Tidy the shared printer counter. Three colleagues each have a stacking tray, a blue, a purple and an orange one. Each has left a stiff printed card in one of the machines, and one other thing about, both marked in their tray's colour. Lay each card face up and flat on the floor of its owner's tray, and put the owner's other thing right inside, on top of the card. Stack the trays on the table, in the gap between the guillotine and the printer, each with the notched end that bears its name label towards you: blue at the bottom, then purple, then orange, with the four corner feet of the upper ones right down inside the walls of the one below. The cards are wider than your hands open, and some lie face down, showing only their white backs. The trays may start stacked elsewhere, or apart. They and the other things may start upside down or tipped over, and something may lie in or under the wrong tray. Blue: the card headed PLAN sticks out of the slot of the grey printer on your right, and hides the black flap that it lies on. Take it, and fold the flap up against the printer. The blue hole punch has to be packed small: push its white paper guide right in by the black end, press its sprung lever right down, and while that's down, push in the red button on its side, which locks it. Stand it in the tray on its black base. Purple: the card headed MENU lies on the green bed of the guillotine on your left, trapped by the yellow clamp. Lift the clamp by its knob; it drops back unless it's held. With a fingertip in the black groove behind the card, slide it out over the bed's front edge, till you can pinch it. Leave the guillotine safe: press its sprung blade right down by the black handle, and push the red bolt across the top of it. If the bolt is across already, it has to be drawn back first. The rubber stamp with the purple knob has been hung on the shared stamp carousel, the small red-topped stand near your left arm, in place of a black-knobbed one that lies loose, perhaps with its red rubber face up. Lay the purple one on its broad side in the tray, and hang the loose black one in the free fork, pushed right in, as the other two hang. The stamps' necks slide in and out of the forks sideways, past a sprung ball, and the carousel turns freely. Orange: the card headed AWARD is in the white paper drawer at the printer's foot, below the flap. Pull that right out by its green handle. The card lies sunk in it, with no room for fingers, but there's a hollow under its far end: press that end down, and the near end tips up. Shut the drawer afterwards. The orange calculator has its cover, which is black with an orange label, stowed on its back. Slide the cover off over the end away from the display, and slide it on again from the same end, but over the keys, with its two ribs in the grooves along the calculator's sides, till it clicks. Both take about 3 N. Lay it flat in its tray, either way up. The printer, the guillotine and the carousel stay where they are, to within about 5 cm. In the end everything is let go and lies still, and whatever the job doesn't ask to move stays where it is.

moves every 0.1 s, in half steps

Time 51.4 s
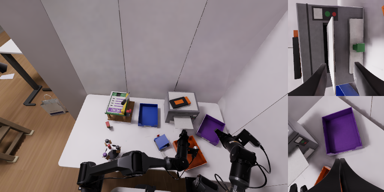C552 R608674321529574561571526434000 L573714342530531590498595468034

L499494503
L499496503
L499496503
L500496500
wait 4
L509498518503500501500
L516500535504500500500
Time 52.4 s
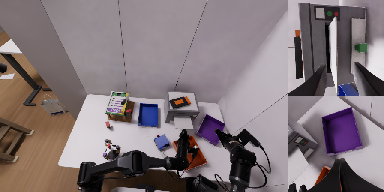C552 R608674321529574561571526434000 L573712343530530591499595469034

L518506543
L513518546
L514524538
L517522532
